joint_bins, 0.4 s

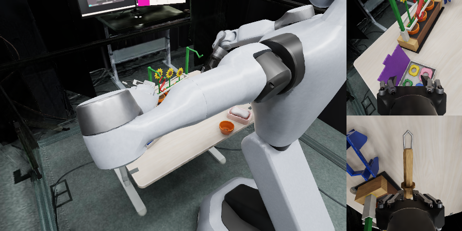R joints 11 51 -68 66 -130 18 50, 545 -103 92, -2 60 -80, -96 20 18, 22. L joints 40 1 23 -119 -54 27 1, 428 319 154, 54 -23 -81, -67 -70 -25, 64. Camera -252 611 825, 62 -41 -67, -56 -83 -1

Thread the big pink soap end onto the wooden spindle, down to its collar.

112 115 148 146 174 152 107 0 136 119 139 105 60 129 42 183
